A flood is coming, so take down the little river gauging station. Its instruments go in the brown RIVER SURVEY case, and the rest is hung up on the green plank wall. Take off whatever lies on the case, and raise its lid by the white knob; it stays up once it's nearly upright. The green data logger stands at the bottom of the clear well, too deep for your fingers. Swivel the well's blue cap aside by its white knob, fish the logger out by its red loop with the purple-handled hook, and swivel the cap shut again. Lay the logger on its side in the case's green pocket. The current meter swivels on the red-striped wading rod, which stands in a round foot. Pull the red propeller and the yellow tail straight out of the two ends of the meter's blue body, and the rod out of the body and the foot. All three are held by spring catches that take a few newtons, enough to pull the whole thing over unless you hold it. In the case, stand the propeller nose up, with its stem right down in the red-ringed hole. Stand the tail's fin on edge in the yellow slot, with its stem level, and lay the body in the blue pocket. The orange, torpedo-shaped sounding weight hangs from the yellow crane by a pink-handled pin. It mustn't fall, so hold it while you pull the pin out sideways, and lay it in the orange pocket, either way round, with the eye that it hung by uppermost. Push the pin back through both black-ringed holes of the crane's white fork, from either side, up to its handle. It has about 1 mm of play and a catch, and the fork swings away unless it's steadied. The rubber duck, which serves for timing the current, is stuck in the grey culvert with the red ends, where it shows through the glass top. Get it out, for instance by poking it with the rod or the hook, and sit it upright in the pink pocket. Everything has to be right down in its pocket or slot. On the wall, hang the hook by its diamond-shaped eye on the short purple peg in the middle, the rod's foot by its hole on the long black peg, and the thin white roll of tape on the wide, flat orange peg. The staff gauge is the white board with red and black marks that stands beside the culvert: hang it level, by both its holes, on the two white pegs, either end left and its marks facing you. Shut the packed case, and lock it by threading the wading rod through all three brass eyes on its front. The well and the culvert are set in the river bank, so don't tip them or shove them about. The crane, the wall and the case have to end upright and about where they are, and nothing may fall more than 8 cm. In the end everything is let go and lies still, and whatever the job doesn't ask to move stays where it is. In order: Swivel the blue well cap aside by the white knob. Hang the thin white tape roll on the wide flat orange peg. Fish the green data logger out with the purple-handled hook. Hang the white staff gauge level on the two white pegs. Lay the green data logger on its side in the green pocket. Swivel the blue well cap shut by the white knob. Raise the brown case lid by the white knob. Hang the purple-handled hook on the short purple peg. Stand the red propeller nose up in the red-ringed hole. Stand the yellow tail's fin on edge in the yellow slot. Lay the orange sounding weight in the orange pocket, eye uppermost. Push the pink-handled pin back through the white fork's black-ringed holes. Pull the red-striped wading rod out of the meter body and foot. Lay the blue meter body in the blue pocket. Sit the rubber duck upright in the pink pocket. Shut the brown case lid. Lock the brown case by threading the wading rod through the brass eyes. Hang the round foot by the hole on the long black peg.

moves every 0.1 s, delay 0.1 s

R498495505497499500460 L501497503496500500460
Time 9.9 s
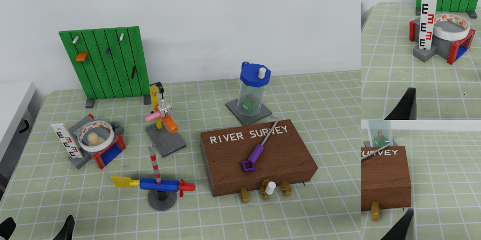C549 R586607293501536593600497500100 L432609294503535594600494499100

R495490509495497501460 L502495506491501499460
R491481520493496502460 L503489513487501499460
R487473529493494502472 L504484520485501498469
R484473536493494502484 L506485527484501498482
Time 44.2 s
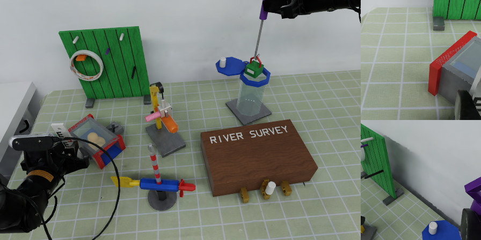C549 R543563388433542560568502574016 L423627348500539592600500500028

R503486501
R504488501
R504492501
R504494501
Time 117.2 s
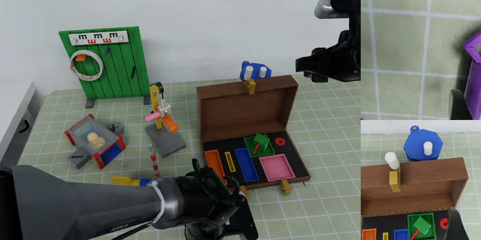C549 R560577348491573568600506506038 L502642292494600499511500401037

L500512504
L500510504
L500507504
L500505504
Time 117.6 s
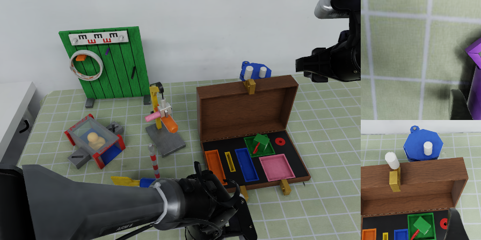C549 R560577348491573568600506506038 L502644292494600499511500401037

L500504504
L500503503
L500502502
L500501501500501500463
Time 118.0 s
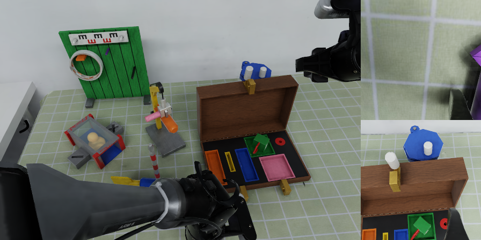C549 R560577348491573568600506506038 L502645293494600499511500401037

L500501500500501500463
L500500500500501500478
L500500500500500500485
L500500500500500500485
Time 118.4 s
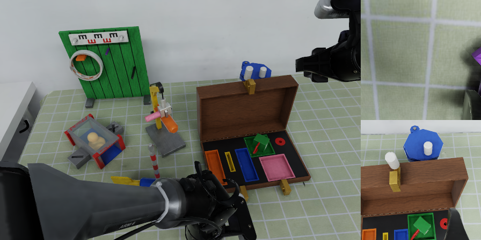C549 R560577348491573568600506506038 L502645293494600499510500401016

L500500500500500500485
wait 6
L501490500
L501481500
L503469504501499498490
L506459509503498495490
L513454519506495490490
L518454526508493486490
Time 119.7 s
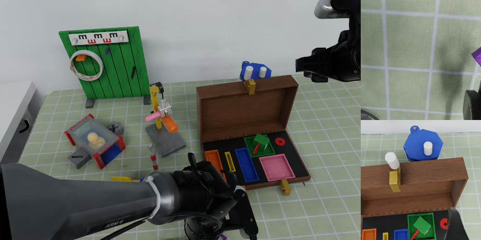C549 R560577348491573568600506506038 L502638295496600501511501401016

L520452533510490483490
L521451535511489481490
L520448537512488479490
L519446538513488478490
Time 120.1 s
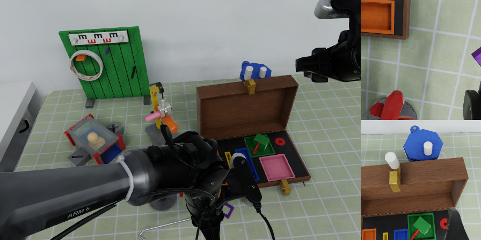C549 R560577348491573568600506506038 L506625304511599511520508402016

L516443539513488477490
L514442540513488477490
L510440540514488478490
L507439540514488478490
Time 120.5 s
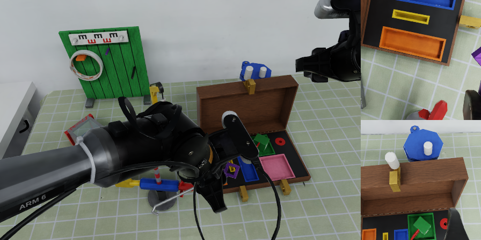C549 R560577348491573568600506506038 L510609317531591527535516408016

L502438541515488478490
L498437542516488478490
L493438544517488479490
L489438545517488480490
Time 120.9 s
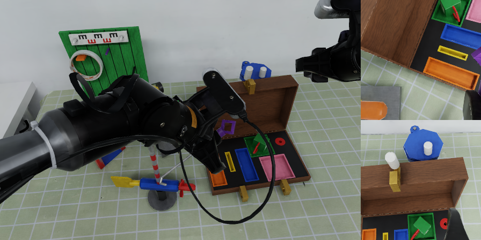C549 R560577348491573568600506506038 L509596329542580543548521415016

L482440547518487481490
L477441549518487482490
L475449544517488485490
L475455539516489487490
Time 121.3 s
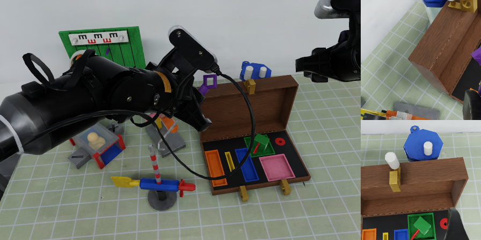C549 R560577348491573568600506506038 L500581345546563563565524428016

L476460534515490489490
L474465532514490491490
L471469531513490492490
L469472531513490492490
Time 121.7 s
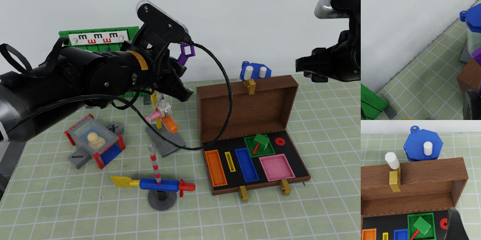C549 R560577348491573568600506506038 L493575355544552573573527437016

L479478521509493494490
L478486521509493494490
L475493523509492494490
L470496527510490493490
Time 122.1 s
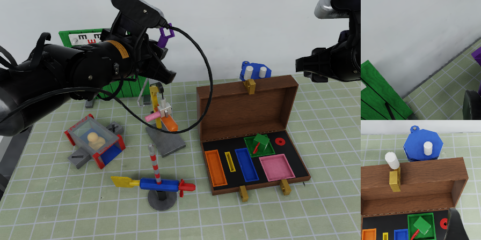C549 R560577348491573568600506506038 L483571363538542582580529448016

L469504527509489492490
L472511525509490490490
L474515523508490490490
L477519522507490489490
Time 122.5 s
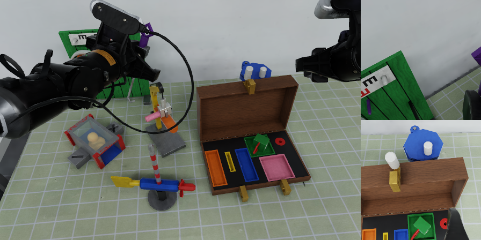C549 R560577348491573568600506506038 L474576371532534588587527458016

L479521520507490489490
L479523520507489488490
L485513514506492491490
L483511515506491491490
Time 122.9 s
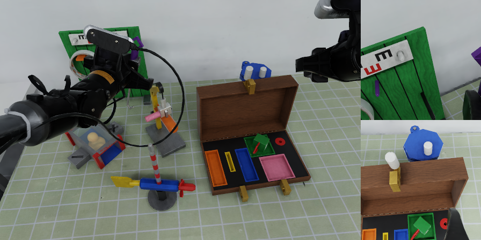C549 R560577348491573568600506506038 L468587376525528593593521469016

L480512517506490490490
L475517520507488488490
L481511515505491490490
L478510515506491491490
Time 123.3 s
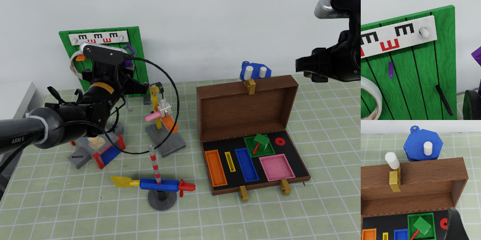C549 R560577348491573568600506506038 L461596382517523596597514480016

L475509517508489490490
L470511520509488490490
L477505515507490491490
L479500515507492493490
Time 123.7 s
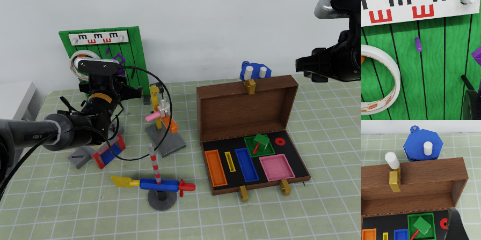C549 R560577348491573568600506506038 L454603386509519598599508489016

L482495516508493493490
L482495516509493494490
L484495514508493494490
L486493512507494495490
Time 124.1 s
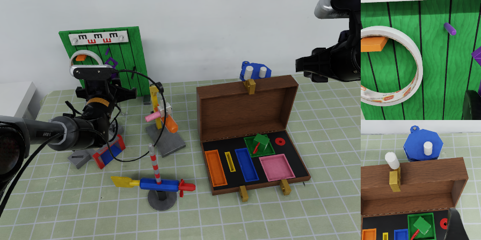C549 R560577348491573568600506506038 L449607389503516599600504497016

L490490510506496496490
L493488510506497496490
L495487511506498497490
L497487512506498497490
